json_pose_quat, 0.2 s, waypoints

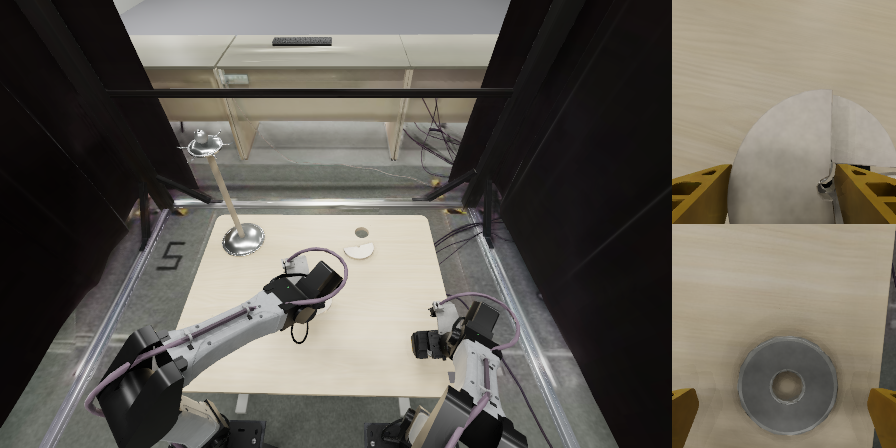R 220 -315 41, 40 5 -91, 9 -100 -1, 94. L 312 48 125, 59 17 -79, 26 -96 -1, 55. Camera -43 -57 830, 64 2 -76, 2 -100 -1
{"right": {"position": [0.220, -0.315, 0.041], "rotation": [0.014, -0.977, -0.045, -0.207], "gripper": 0.094}, "left": {"position": [0.312, 0.048, 0.125], "rotation": [0.046, -0.938, -0.125, -0.320], "gripper": 0.055}}

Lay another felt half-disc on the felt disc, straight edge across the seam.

{"left": {"position": [0.315, 0.049, 0.113], "rotation": [0.053, -0.939, -0.131, -0.313], "gripper": 0.014}}
